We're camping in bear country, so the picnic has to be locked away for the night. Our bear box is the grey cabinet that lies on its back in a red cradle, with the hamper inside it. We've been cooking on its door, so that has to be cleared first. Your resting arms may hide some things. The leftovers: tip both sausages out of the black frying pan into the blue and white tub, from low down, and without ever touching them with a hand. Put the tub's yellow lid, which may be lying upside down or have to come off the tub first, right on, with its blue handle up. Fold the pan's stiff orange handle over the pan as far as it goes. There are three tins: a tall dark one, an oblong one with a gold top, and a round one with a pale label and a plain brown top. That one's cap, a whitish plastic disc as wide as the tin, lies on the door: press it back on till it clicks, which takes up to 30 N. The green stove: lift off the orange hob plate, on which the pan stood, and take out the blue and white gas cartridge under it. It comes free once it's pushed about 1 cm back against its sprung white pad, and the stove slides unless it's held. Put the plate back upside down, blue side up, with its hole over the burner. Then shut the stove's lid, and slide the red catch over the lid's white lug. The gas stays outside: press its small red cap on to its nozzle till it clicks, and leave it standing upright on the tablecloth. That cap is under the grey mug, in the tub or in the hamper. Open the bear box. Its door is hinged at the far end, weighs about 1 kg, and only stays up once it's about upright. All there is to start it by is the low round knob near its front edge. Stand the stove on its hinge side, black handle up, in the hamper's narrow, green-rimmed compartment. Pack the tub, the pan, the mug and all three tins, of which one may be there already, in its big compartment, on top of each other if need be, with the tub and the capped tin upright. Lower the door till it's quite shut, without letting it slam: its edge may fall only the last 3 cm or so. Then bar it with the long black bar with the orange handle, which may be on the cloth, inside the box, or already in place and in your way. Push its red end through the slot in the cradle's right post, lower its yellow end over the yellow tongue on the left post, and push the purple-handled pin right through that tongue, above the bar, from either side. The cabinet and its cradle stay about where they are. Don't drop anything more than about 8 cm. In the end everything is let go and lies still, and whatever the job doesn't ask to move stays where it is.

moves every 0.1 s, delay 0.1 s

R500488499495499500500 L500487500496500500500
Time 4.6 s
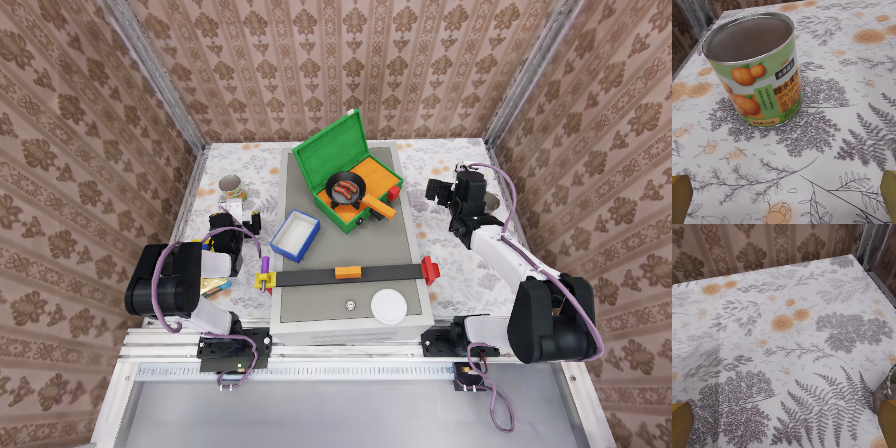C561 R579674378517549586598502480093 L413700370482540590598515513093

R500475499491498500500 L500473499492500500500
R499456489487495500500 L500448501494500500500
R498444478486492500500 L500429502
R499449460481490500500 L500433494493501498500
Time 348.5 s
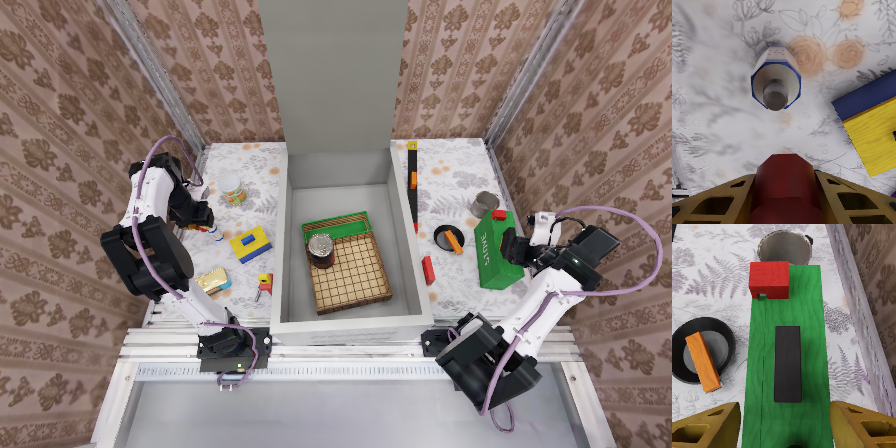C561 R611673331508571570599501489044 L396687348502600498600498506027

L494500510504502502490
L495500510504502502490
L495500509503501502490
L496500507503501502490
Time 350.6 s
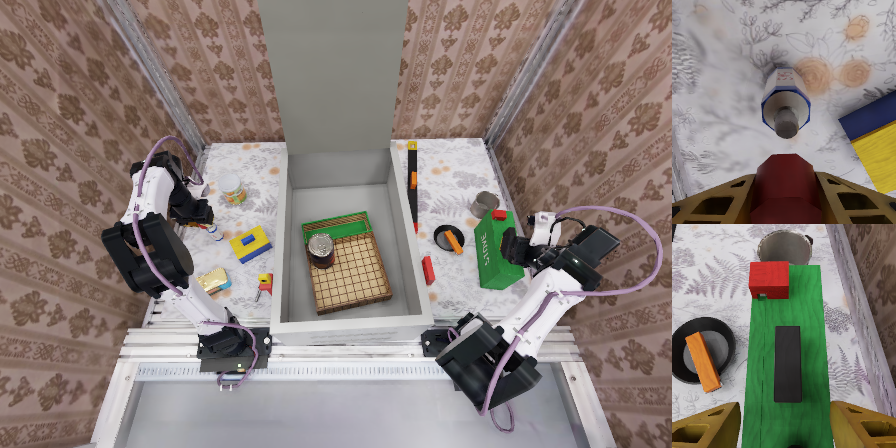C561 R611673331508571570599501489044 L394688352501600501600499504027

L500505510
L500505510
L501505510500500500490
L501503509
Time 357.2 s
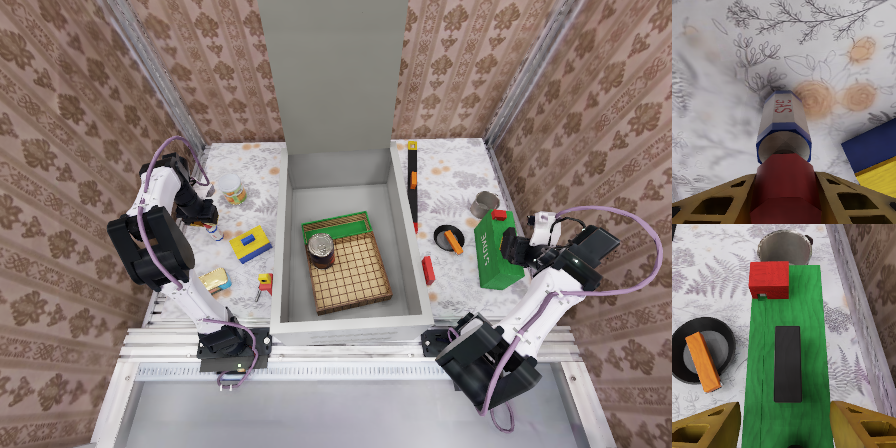C561 R611673331508571570599501489044 L395694356501600501600499504026

L499502500
L499503500
L499506500
L499508500
L499510500
L499510500
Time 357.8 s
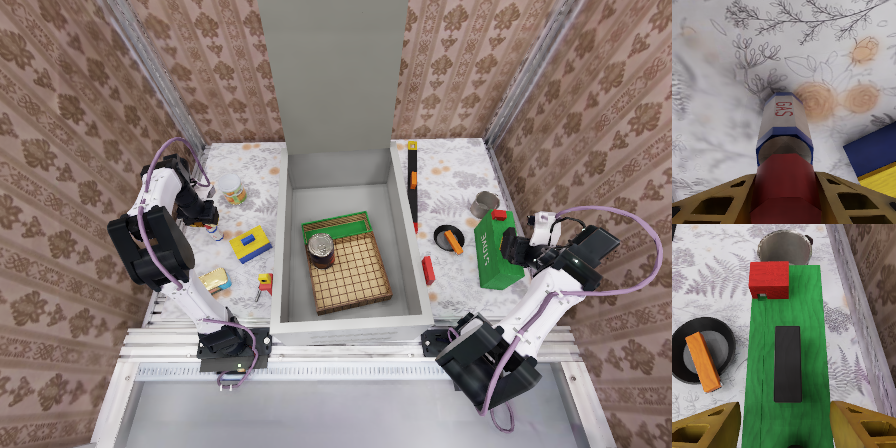C561 R611673331508571570599501489044 L395695356500600501600500504027

L499510500
L499509500
L499507501
L500507499
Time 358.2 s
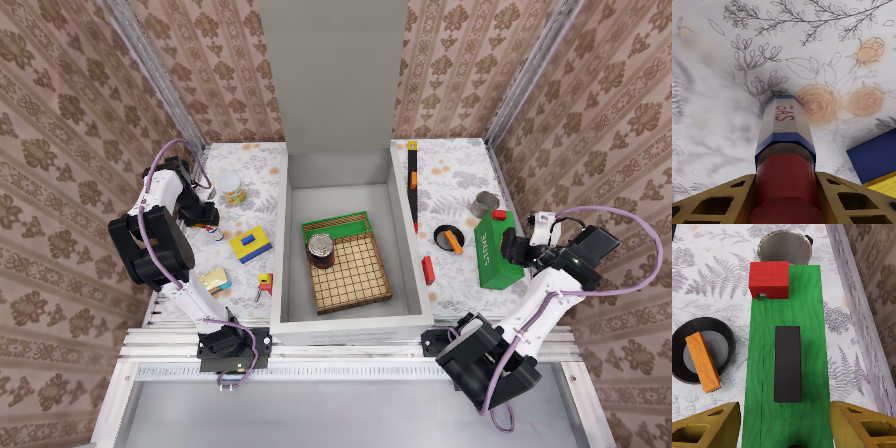C561 R611673331508571570599501489044 L394697356500600501600500504027

L500507499
L500507499
L500507499
L500507499
L500506499
L500506499
L500506499
L500506499
L500506499
L500506499
L500506499
L500506499
L500506499
L500504499
L500502499
L500500499
L500497499
L500497499498499499518
L499497500499499499518
L499497500499499499515
L499498500
L500497500
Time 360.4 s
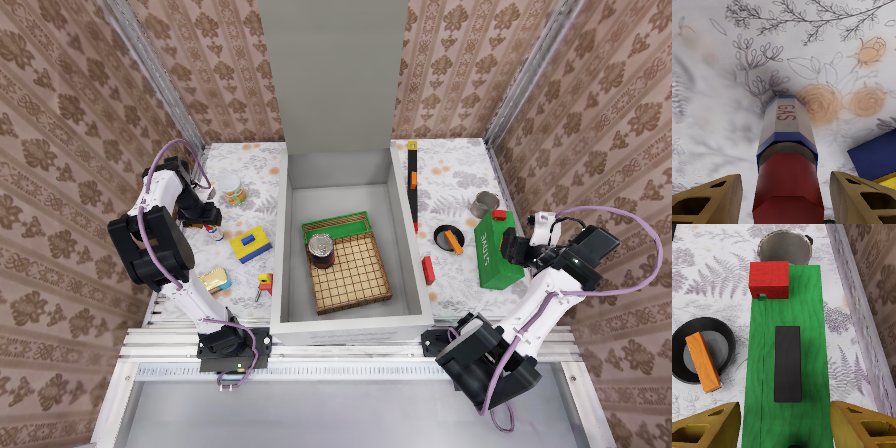C561 R611673331508571570599501489044 L394697356500600501600500504043

L501497501
L501491500498500499500
L501484500497500498500
L501475499498501498500
L503470495498503498500
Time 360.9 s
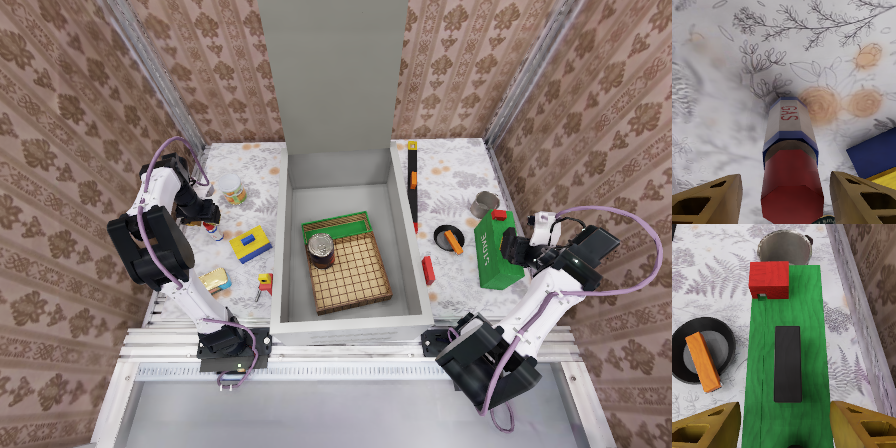C561 R611673331508571570599501489044 L394693357499600502600500504043

L511471492500509497505
L518473491503516496505
L525476491505520495507
L529475493508524494500
